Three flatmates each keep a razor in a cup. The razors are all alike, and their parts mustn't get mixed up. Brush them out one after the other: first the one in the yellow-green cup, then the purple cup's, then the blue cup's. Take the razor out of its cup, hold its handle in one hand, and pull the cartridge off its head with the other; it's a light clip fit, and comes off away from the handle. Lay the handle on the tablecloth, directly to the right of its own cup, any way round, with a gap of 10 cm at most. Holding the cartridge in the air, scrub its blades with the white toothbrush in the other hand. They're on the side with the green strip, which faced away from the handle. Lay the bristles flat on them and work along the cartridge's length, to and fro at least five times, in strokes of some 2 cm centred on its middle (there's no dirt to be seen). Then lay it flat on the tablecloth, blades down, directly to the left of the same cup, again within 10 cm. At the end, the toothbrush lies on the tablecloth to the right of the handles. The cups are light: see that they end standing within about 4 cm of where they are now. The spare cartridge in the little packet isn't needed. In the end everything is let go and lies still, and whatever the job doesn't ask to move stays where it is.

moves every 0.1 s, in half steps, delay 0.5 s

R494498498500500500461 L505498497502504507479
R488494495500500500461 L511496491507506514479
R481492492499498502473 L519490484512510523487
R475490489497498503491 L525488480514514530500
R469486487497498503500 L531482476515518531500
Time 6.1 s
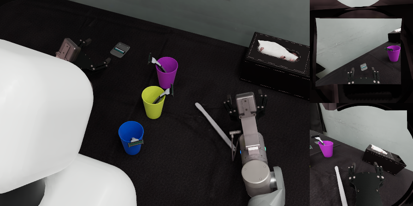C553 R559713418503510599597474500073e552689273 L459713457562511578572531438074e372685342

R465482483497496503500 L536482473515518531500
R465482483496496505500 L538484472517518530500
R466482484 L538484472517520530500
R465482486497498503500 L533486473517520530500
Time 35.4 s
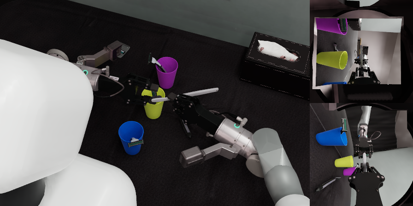C553 R507697403419491557513401503012e567673293 L500697403597508478510401509039e377670369

R500508500498500499490
R496486499503500505490
R494478498505500507490
R493472496505500510490
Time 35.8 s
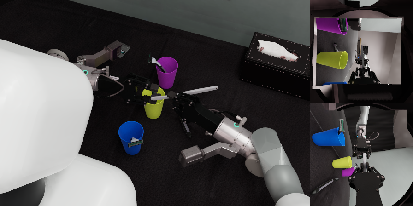C553 R506697403418492557512401503012e568672293 L500697403597508478510401509039e377670369

R497494497502500504490
R498516499497498495490
R500528500494498492490e505490507
R503528500494498492490
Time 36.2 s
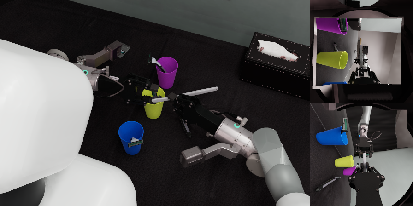C553 R507698403418493557512401504012e568672293 L500697403597508478510401509039e377670369

R503520500495500493490
R498498499500500500490
R494482498505500507490
R493474496506500508490
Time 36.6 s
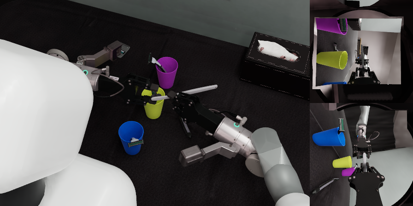C553 R506698403418492557512401504012e568672294 L500697403597508478510401509039e377670369

R491474495506500508490
R494482498503500505490
R497496497
hold
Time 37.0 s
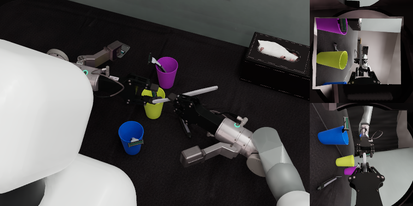C553 R507698404418493557511401504012e568671294 L500697403597508478510401509039e377670369

hold
hold
hold
hold
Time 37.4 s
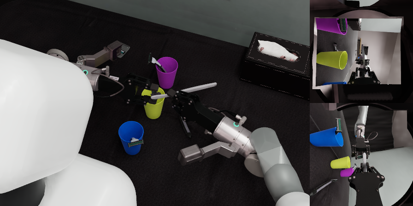C553 R506695403419489557514401501012e568671293 L500697403597508478510401509039e377670369

R499502492
R503502487
R507502482494500500490
R510502479490502502490
R511506478476504503490 L496500505510500501490
R515510479466506503490 L493500505517498502490
R517508483465508504490 L488498514526496501490
R518510489465510504490 L481502516533498502490
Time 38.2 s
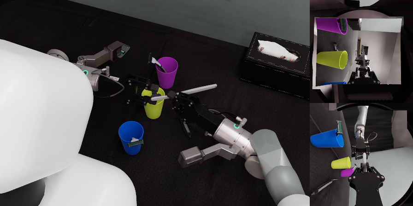C553 R507695401419489558515401503012e570670291 L500697403597508477510401510039e377670368

R521512497465510504490 L476506525536498501490
R526510506465510504490 L472510529537498503490e479480503
R533510520466512505490 L469516534536500504490e481478507
R536510528466514505490 L466520537536502504490
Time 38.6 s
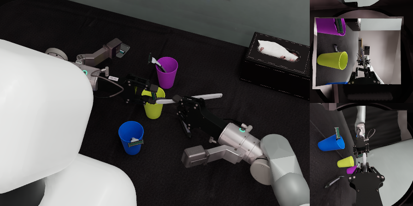C553 R510696399422498563519404520012e573667286 L500698403597511479511401500039e376670368

R538510533466516505490 L465528541536500504490
R539506534468516507490 L462534541537500506490
R538506535469518508490 L465538538537502506490
R541506538469520505490 L467542538534502506490
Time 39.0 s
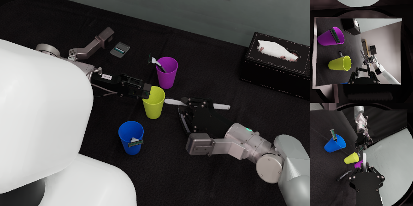C553 R516698400428514568527415545012e577661282 L494701408597519483513405470039e372667368

R541506535471520507490 L471544533534502506490
R544502535472520508490 L474546530536504507490
R542506525472522508490 L479544524536504507490
R538506520474524506490 L483542520536504507490
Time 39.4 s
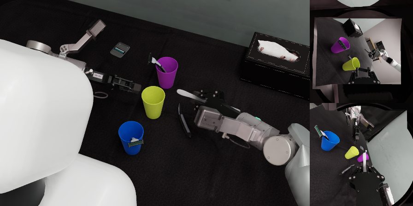C553 R525701407436528572539431561012e578658284 L487707416596526487515418445039e370665369

R530510508472524508490 L485540514535508509490
R527512502474524509490 L488540511532508509490
R525520498477526509490 L494534510533508507490
R524526494478526507490 L495532509535508509490
